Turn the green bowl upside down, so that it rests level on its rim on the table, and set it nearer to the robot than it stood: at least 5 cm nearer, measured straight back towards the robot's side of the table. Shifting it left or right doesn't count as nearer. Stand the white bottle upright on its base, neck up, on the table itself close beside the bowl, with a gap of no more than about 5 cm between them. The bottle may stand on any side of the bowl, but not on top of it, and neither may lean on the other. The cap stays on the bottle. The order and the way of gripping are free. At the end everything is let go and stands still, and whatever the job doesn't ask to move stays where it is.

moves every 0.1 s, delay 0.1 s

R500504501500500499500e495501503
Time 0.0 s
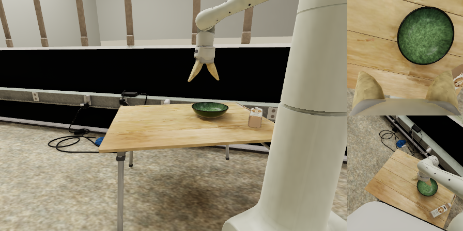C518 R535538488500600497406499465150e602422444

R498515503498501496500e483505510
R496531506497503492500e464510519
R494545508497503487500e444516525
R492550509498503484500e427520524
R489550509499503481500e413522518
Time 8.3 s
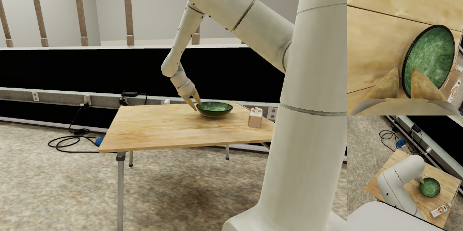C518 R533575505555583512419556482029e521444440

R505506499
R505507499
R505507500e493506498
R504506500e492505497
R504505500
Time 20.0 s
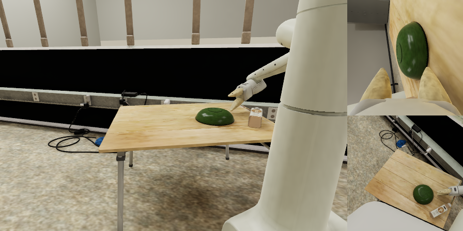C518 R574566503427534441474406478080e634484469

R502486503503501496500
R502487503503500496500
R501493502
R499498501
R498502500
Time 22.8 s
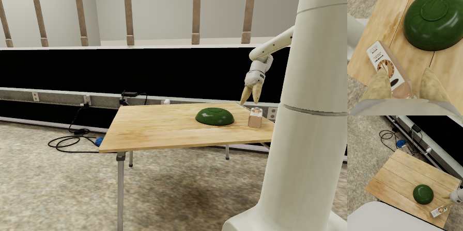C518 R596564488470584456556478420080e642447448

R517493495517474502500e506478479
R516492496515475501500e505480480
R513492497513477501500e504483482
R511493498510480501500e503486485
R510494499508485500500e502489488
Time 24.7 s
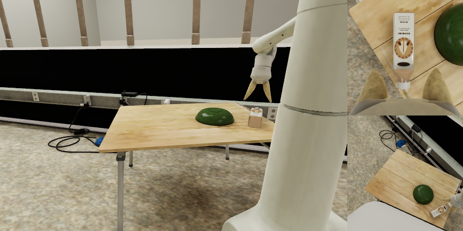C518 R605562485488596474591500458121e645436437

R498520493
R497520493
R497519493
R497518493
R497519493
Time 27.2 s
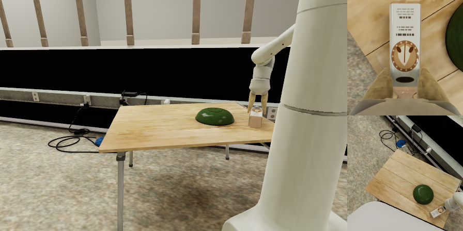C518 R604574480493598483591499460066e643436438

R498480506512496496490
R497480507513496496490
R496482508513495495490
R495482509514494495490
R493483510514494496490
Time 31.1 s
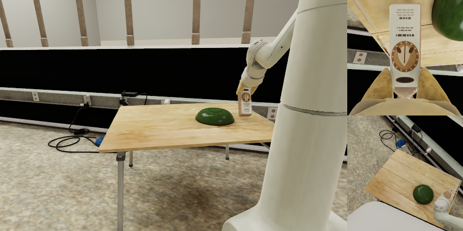C518 R593555499504573568600500494066e635423428

R495497509511496500490
R495501505508496499490
R496501504508496500490
R494499506510496500490
R496501505509496500490
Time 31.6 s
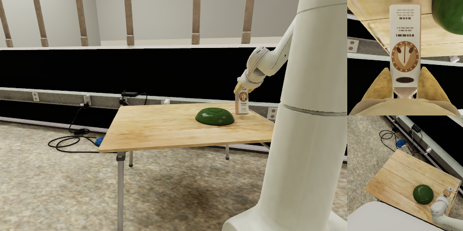C518 R590553504500559581600500501066e635428433

R496502503505497500490
R498502503506498500490
R496500504508497501490
R495503503507496501490
R497502503507497500490
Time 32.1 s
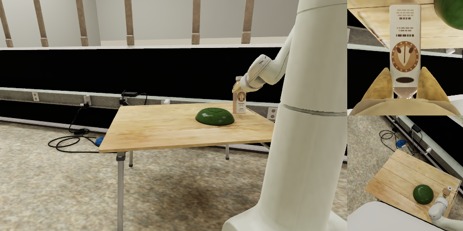C518 R588553506493547588600500507066e635434439

R500503502505498500490
R498503502505497500490
R498502503507497500490
R498504503508497501490
R498504502507497501490
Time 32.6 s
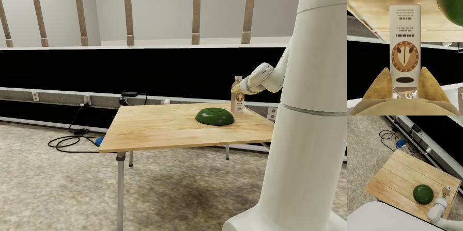C518 R587552508489535593599500512066e635440445

R499504501505498500490
R499505501
R499506500
R500505501e506508502
R499504501e508508501
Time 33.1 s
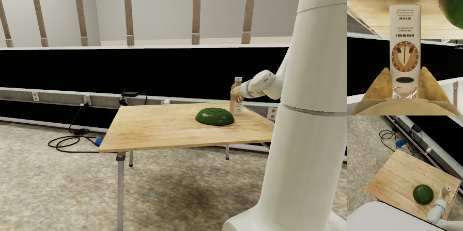C518 R586554508487530594599499514066e636446450

R501505501
R500504501
R500503500
R501503500
R501503500
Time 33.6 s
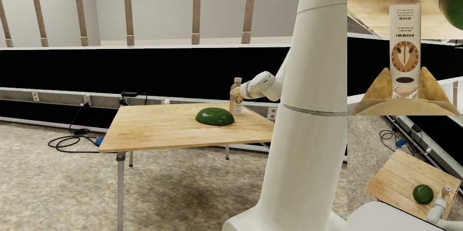C518 R586555509487530595599500514065e637448450

R501503500
R501503499
R501503499
R501502499
R501502499
R501502499
R501502499
R501502499
R501502499
R501502499
R501504499
R501505499
R501505499500499500540
R501505499499500500540
R500503499499500500538
R498499501500500500519
R498498501501499500505
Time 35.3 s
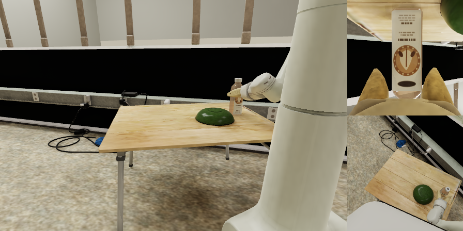C518 R587557508487531594599500514109e637449451

R498498501
hold
hold
R501497495
R502495489
R502493486e513500490
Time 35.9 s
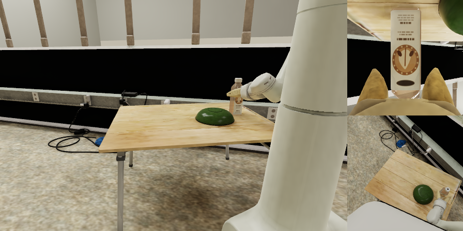C518 R587557506486531594599499515109e638449450

R503491488e515500488
R504492488
R502493489
R501493492
R502489493e513497487
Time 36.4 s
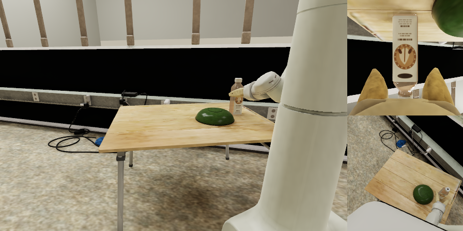C518 R587555500486531594599500515109e642449447

R502486492e516495483
R504484491
R502484491
R501484492
R502484492e512491481
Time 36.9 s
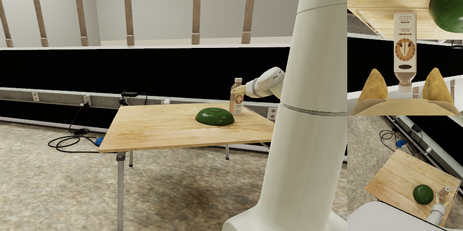C518 R588550495486531594599500515109e647447441

R502486494e514495482
R503491497
R501494499
R500496500
R500496501
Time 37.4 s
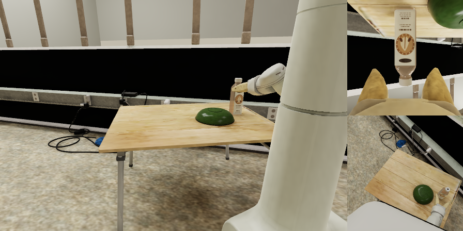C518 R589548493486531594599500515109e650446437

R500496501
R500496501
R500497501
R500498500
hold
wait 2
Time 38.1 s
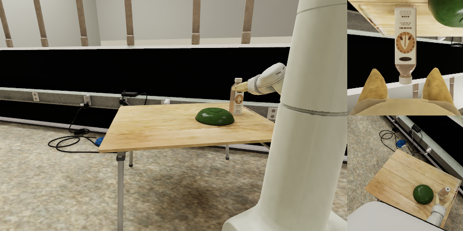C518 R589547493486530594599500515109e650445437

hold
hold
hold
hold
hold
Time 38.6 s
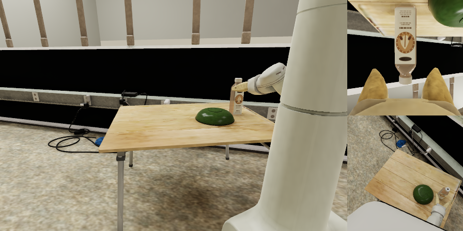C518 R589547493486530594599500515109e650445437

hold
hold
hold
hold
hold
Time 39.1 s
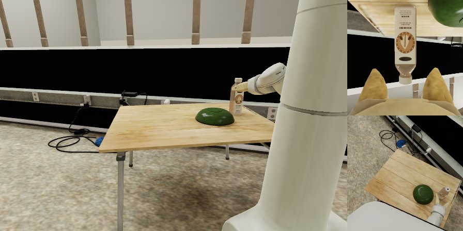C518 R589547493486530594599500515109e650445437

done
